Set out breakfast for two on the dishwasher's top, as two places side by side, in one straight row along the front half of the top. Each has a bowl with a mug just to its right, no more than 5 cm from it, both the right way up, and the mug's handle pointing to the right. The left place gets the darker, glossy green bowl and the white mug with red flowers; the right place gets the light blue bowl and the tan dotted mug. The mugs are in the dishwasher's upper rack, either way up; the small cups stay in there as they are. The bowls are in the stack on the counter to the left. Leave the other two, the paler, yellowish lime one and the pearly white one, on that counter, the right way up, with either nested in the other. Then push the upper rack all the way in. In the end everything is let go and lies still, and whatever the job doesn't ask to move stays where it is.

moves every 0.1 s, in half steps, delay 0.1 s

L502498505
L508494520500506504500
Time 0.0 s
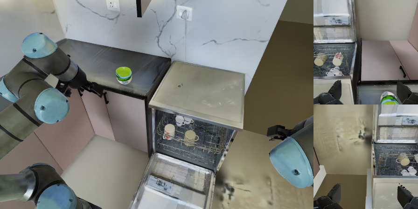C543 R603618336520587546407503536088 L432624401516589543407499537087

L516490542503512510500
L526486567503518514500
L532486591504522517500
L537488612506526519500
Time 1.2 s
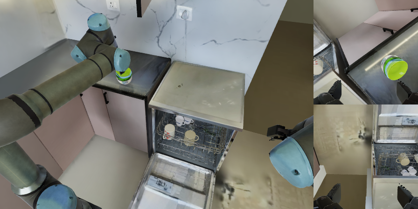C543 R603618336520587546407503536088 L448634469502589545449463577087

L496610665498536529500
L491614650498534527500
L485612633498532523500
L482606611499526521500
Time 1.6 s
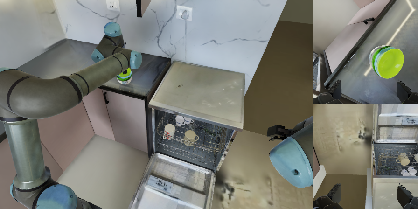C543 R603618336520587546407503536088 L447654497497590544474457586087

L482592589498522516500
L484572565500516513500
L489544541499510508500
L496520518
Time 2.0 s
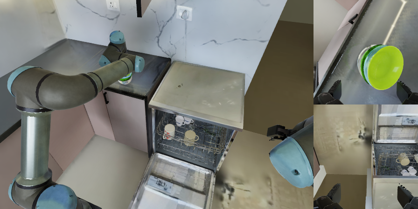C543 R603618336520587546407503536088 L445667509494590544486456589087

L498504506
hold
hold
hold
L497508501500500500460
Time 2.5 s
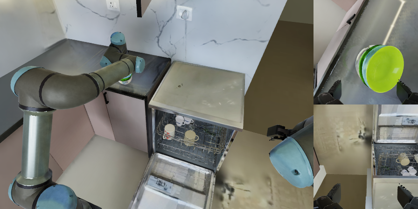C543 R603618336520587546407503536088 L444668511494590544488456589087

L497512503500500500460
L496516505500500500460
L496518505498500499460
L496518505498500499466
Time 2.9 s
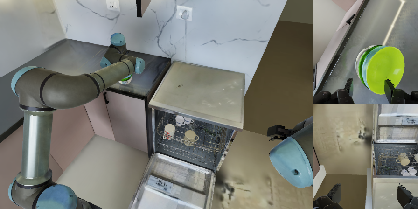C543 R603618336520587546407503536088 L444670511494590544488456589046

L495520507501500498473
L497518507501500498485
L495520507
L496520505
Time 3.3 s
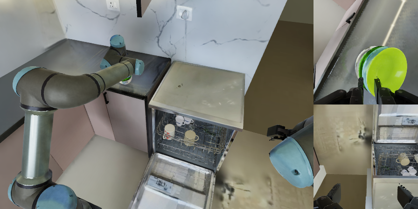C543 R603618336520587546407503536088 L443673512494590543488456589019

L497518507
L497518507
L498518506
L497516507
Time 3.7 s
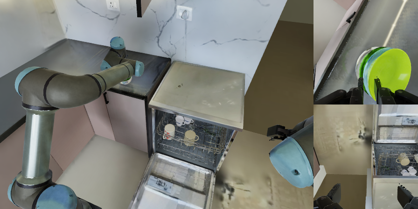C543 R603618336520587546407503536088 L443676513494590543488456589019

L499520508
L499518508500500500490
L500512506502500501490
L500508506500500500490
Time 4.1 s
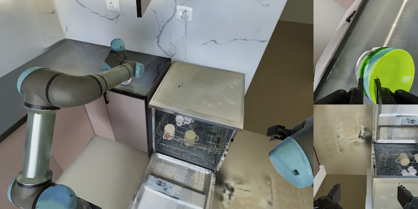C543 R603618336520587546407503536088 L443679515494590544488456589009

L499510504
L499508502500500500491
L500502500500500500491
L500502500500500500492
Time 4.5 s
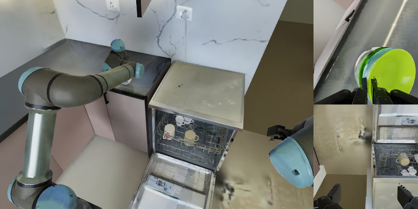C543 R603618336520587546407503536088 L442680515494590544488456589006

L500498500500500500495
L500488500500500500495
L500478500500500500495
L500466500
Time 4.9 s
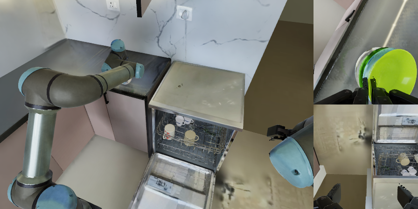C543 R603618336520587546407503536088 L442679515494590543488456589005

L499462502
L500462500
L500462500
L500460500
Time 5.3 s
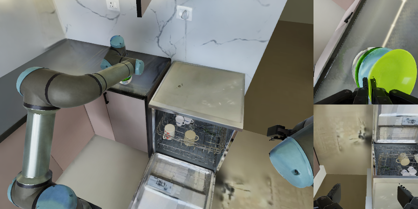C543 R603618336520587546407503536088 L442673515494590543488456589005

L502462501
L500462500
L500462500
L500460500
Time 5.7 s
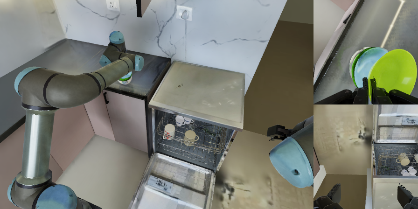C543 R603618336520587546407503536088 L442668515494590543488456589005

L501462503
L499462502
L500462500
L500462500
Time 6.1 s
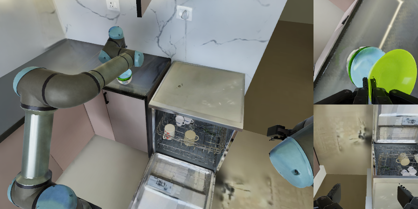C543 R603618336520587546407503536088 L442661515494590543488456589005

L500462500
L500474500
L500486500
L500494500
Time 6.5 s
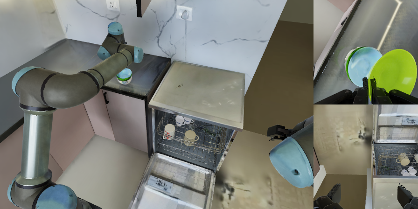C543 R603618336520587546407503536088 L442657515494590543488456589005

L500496500
L500496500
L500496500
L500496500
L500496500
L500496500
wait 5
L453532529500492500495
L343604583500474500495
L233676620499460502495
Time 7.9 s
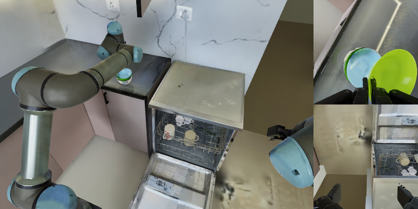C543 R603618336520587546407503536088 L434662521492590544483456588005

L293640585497470501495
L352600547497480501495
L447540517498492499495
L455534511500494500495
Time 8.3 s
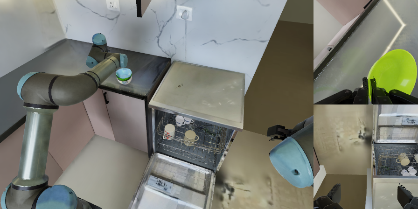C543 R603618336520587546407503536088 L401683533485590541469456584005

L500506500
L501508498
hold
hold
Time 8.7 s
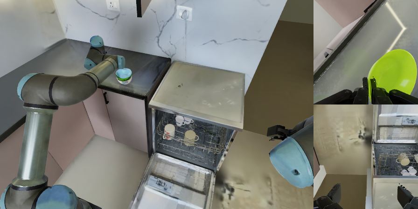C543 R603618336520587546407503536088 L401683533485590541469456584005

L500512500
L500522500
L500530500
L501538498
L501538498
L501536498
